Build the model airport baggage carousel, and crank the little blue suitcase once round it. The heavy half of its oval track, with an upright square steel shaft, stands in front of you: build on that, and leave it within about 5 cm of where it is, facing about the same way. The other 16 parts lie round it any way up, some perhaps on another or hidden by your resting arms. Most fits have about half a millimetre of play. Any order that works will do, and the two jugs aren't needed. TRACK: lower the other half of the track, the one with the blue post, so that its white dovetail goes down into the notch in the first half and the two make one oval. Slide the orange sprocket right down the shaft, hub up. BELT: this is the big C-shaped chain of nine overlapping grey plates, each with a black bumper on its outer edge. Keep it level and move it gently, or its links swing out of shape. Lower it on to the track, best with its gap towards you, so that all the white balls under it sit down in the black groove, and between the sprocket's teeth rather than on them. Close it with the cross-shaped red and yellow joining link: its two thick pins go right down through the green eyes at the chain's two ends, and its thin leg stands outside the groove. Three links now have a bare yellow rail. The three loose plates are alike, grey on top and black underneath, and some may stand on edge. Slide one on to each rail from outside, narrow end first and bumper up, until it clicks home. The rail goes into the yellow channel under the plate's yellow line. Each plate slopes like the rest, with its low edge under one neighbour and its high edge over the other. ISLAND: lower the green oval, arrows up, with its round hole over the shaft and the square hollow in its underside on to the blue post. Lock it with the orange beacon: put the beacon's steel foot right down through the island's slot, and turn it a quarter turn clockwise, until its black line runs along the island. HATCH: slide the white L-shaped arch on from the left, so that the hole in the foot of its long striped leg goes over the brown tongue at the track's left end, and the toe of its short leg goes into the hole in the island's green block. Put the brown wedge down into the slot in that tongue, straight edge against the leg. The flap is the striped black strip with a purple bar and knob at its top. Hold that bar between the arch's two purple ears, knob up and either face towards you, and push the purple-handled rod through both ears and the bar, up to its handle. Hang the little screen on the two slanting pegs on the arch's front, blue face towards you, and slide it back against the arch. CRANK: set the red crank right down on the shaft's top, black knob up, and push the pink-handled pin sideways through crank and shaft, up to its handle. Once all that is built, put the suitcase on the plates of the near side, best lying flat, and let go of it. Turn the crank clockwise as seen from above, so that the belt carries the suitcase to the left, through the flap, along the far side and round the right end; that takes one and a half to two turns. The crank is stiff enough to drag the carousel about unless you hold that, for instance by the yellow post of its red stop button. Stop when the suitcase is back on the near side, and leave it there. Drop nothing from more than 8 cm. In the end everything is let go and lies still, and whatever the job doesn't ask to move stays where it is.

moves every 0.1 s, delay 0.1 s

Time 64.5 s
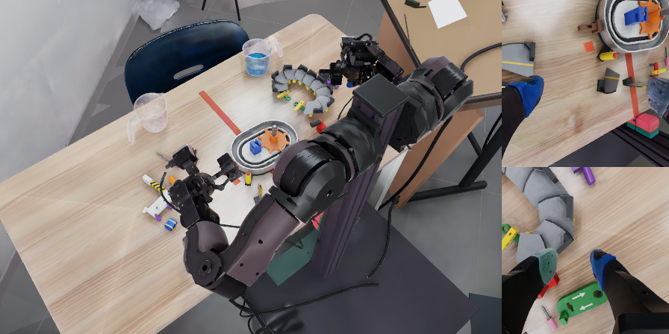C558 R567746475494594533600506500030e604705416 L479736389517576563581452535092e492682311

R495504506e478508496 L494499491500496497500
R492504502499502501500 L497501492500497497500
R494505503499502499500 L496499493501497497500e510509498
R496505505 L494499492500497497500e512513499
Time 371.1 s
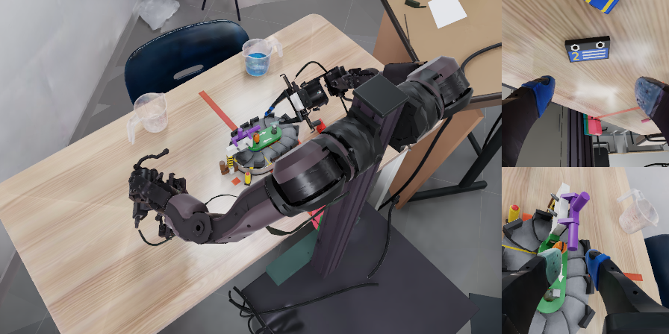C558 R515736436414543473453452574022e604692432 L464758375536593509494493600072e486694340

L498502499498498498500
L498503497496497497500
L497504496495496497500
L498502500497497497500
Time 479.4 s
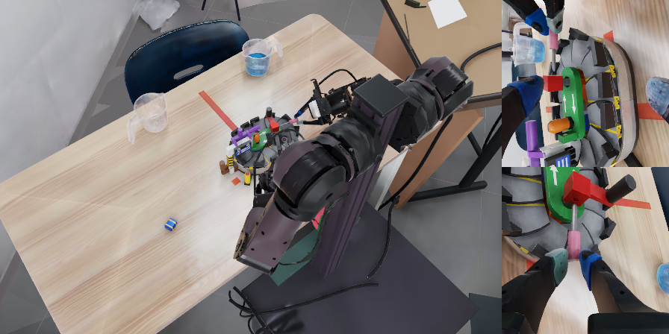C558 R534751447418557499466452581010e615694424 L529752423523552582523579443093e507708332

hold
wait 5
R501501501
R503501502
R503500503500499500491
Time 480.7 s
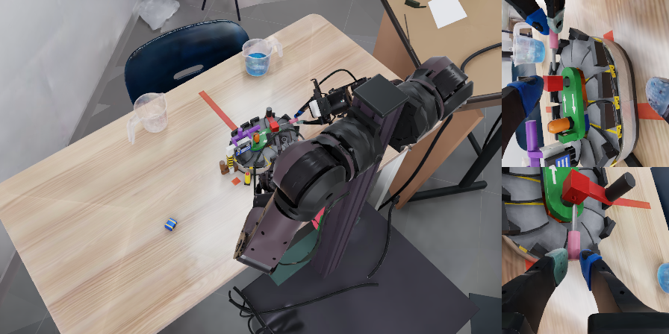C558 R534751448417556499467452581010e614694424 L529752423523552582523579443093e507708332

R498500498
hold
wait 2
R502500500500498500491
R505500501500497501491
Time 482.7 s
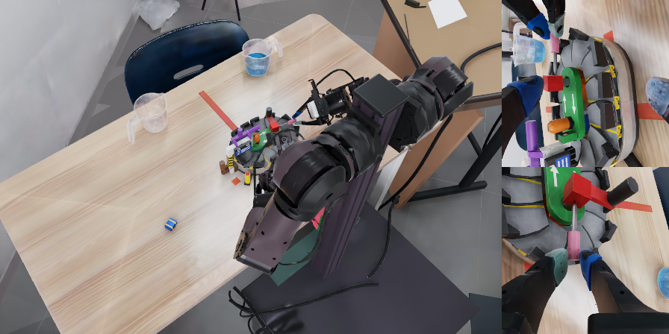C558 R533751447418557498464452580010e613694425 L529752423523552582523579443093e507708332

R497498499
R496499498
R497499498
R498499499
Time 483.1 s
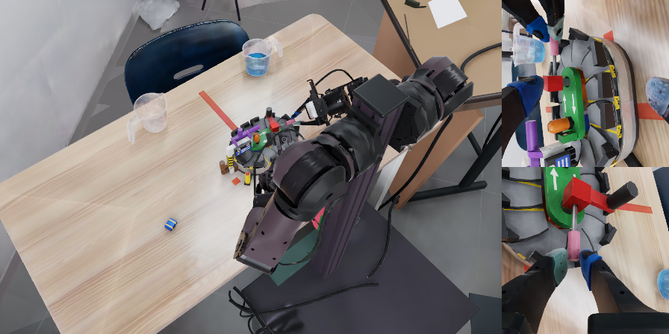C558 R532751447418557498464452580010e613695425 L529752423523552582523579443093e507708332

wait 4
R500500499
R500501499
hold
R499501499
R498501499
R498500499
R498500499
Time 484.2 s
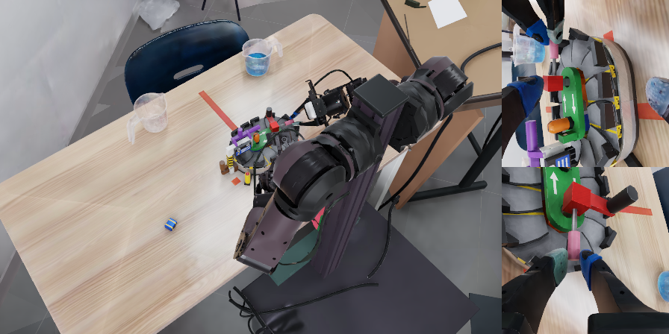C558 R531751447418557497464452580010e613695425 L529752423523552582523579443093e507708332

R498501499
R497500499
R498500498
R498501498
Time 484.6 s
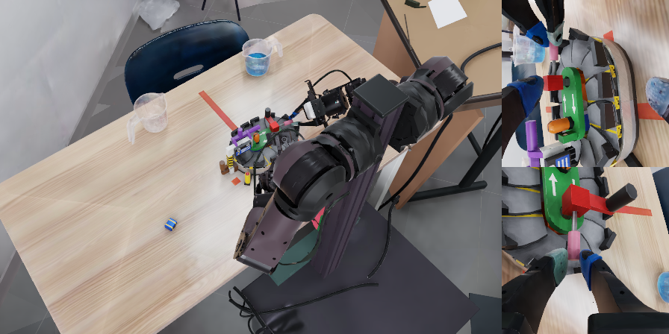C558 R531751447418557498465452580010e612695425 L529752423523552582523579443093e507708332

R498501498
R497501498
R497500498
hold
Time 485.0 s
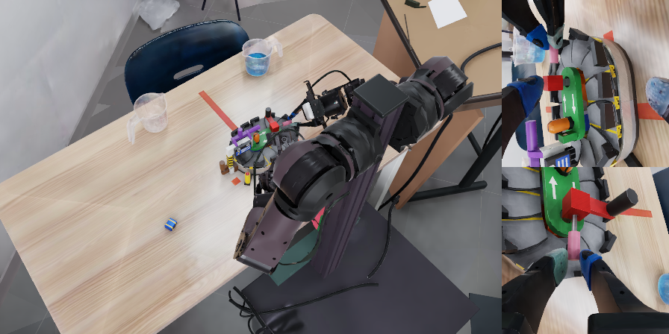C558 R530751446418557497465452580010e612696425 L529752423523552582523579443093e507708332

hold
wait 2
R498500499
R497500498
R496500498
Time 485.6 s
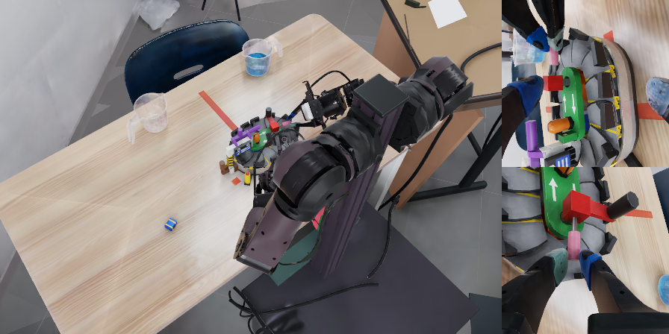C558 R529751446418557498465452580010e611696424 L529752423523552582523579443093e507708332

R495500498
R495500497
R495500497
R495500498
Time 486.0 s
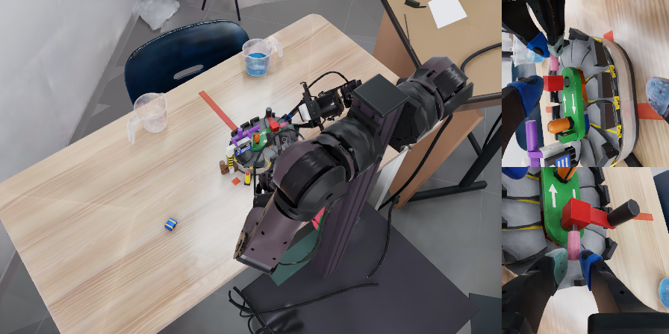C558 R527751445418557498465452581010e610697424 L529752423523552582523579443093e507708332

R495499498
R495500498
R495500498
R496500498
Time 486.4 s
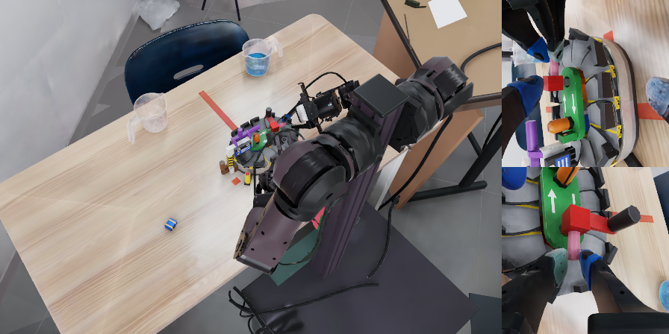C558 R526751444418557497464453581010e610697424 L529752423523552582523579443093e507708332

R496500498
R497500498
R497500498
R497500498
R497500497
R497500498
R497500497
R497500497
R497500497
R497500497
R497500497
R497500497
R498500498
R500500499
R500500499500500501514
R500500499500500501512
R500500499500500501508
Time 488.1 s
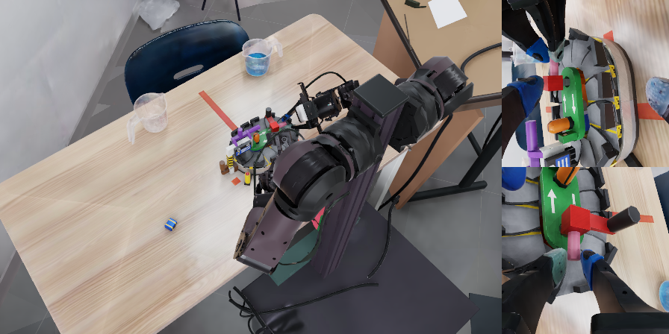C558 R526751444418557497464452580021e610697424 L529752423523552582523579443093e507708332

hold
R502501501
R502501501
R509496501
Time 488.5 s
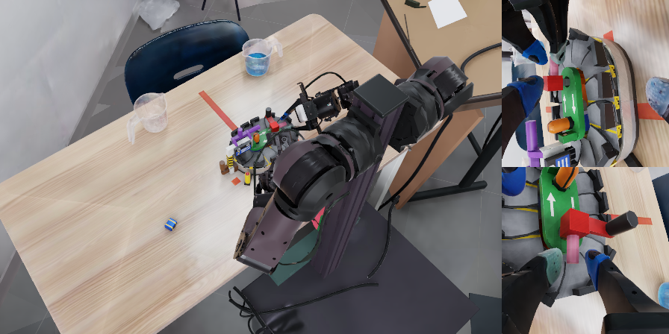C558 R525750444417556497465452580021e611696424 L529752423523552582523579443093e507708332

R516491501
R523482502
R526475503
R518484503
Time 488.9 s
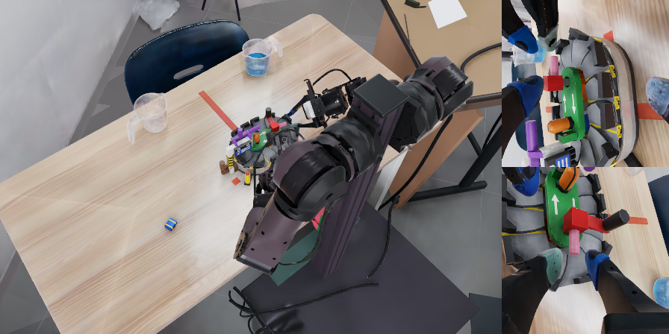C558 R531743444416555497465451580021e615693424 L529752423523552582523579443093e507708332

R509497502
R503501500
hold
hold
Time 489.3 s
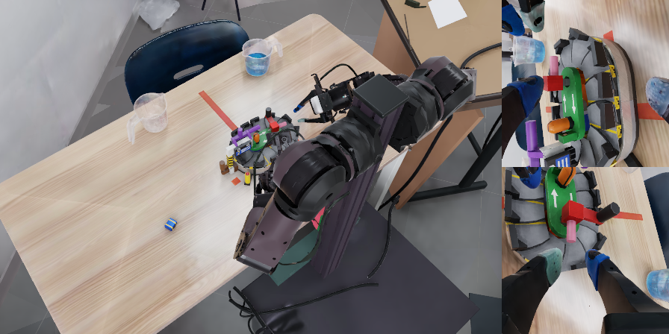C558 R534743444417556498465451580021e619690425 L529752423523552582523579443093e507708331

L489498492500496498460
L478497485499491495460
L470498480498488494472
L470499478498487494492
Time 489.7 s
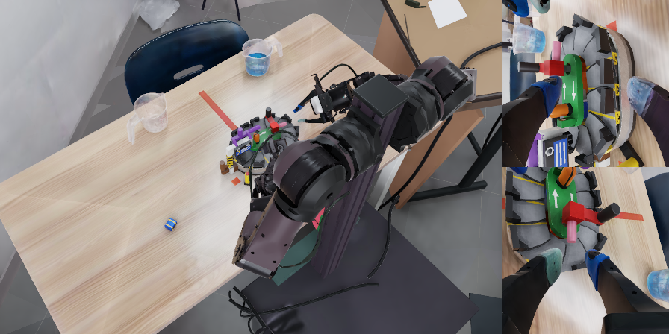C558 R534743444417556497465451580021e619690425 L523751419518552584533577445052e507706327

L472499479498487494500
L473500479498487494500
L473500480498486493500
L474501480498486493500
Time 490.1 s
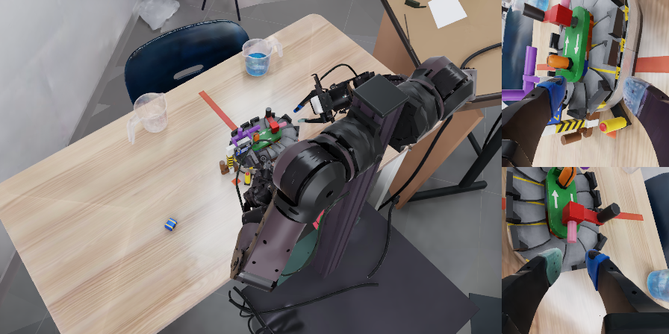C558 R534743444417556497465452580021e619690425 L512750412507552585551572452051e506702320

L475501481498486493500
L474501480498485493500
L472501480498484492500
L471501479497483491500
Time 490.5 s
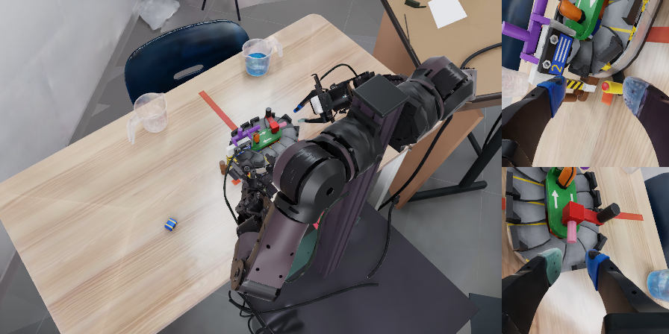C558 R534743444417556497465452580021e619690425 L502750405495553584568564463051e507699315

L471501479497483491500
L472501479498483492500e509495489
L473502480498482492500e510496490
L475503480497482490500
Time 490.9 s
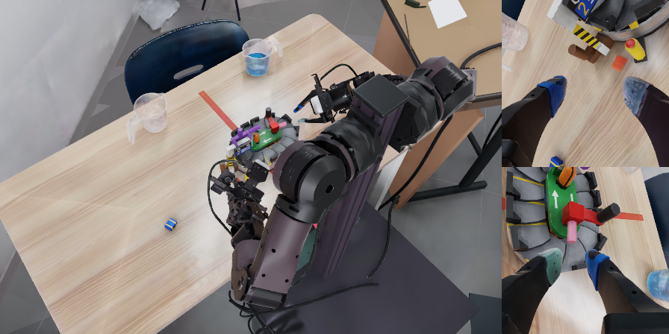C558 R534743444417556497465452580021e619690425 L490750397481558579582554481051e509697311

L478502482498483490500
L476501483498483491500
L477502483498482491500
L477502485498482491500
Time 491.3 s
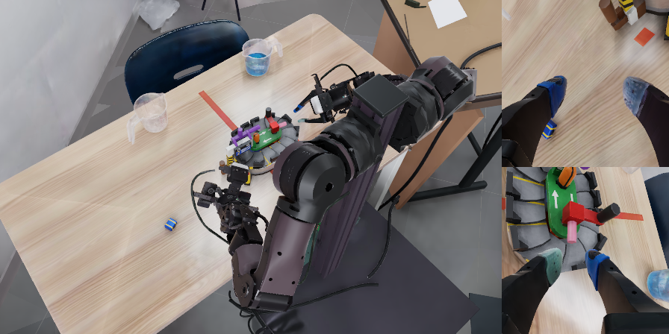C558 R534743444417556497465452580021e619690425 L480751391470564571591541501051e511696309

L479503485499483490500
L479502486499483491500
L479504485498482491500
L480504486498482491500
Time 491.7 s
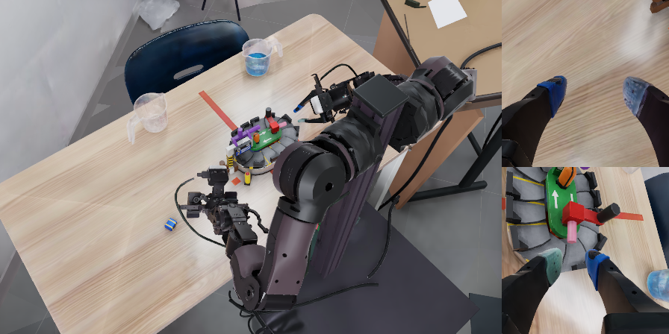C558 R534743444417556497465452580021e619690425 L473752385464570561593528523051e512697310

L479503488498482491500
L479502489499482491500
L480502490499481492500
L481503490499481492500
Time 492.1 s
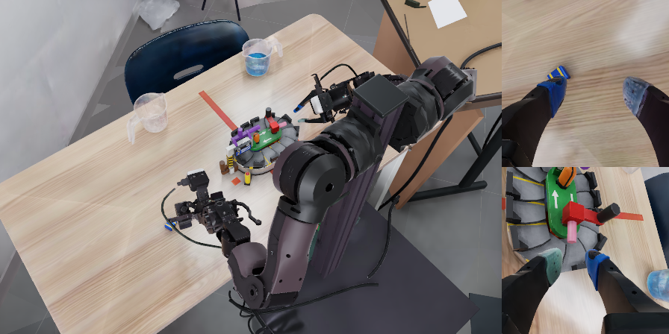C558 R534743444417556497465452580021e619690425 L465754380459577548587518546051e513699312

L483504492500482491500
L483504492499482491500
L489501496500489495500
L490501498500490496500
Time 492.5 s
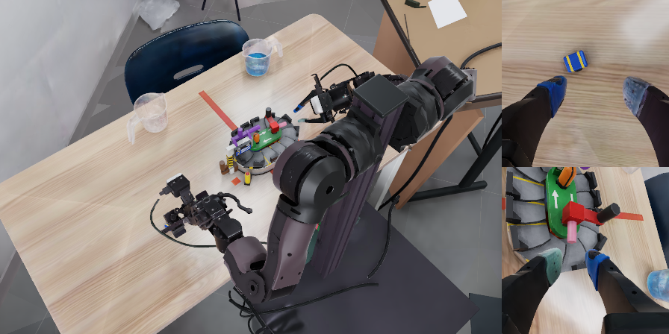C558 R534743444417556497465452580021e619690425 L460756377459583538577509563051e512702316

L490504495499488494500
L490503496500489494500
L492502498500489495500
L493503498499489495500
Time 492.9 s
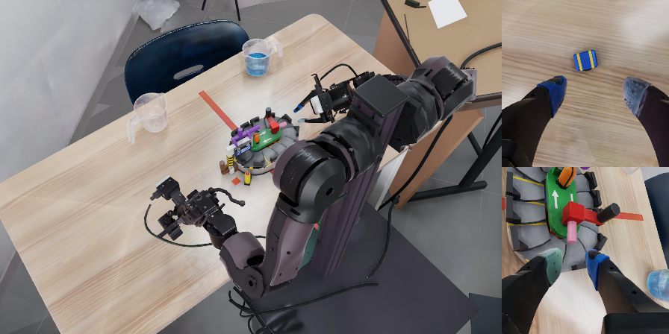C558 R534743444417556497465452580021e619690425 L457758375460587530566505575051e511704320

L494504499500489494500
L495502500500492497500
L497503500500492497500
L499506500499490495500
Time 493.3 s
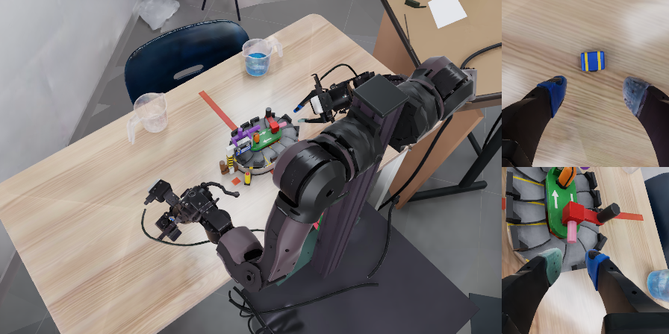C558 R534743444417556497465452580021e619690425 L455759374462589525557501582051e510705323

L499504501500494496500
L499500502
hold
hold
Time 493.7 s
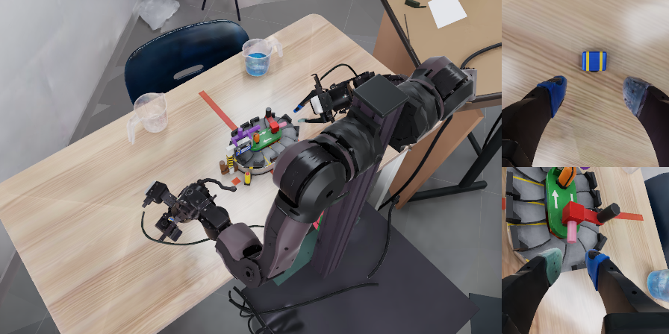C558 R534743444417556497465452580021e619690425 L455760374464590522552500585051e510706325

hold
L498507502
L495514503500499501500
L497511502
L498510503
L496510503
